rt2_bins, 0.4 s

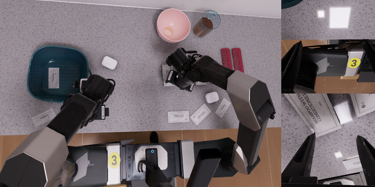R 303 -97 50, -1 -1 -100, -40 -92 1, 59. L 186 240 123, 1 0 -100, 1 -100 0, 93. Camera 152 197 857, 14 -18 -97, -2 -98 18

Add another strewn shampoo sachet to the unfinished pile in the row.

0 102 123 127 127 129 71 82 128 128 128 128 128 128 2
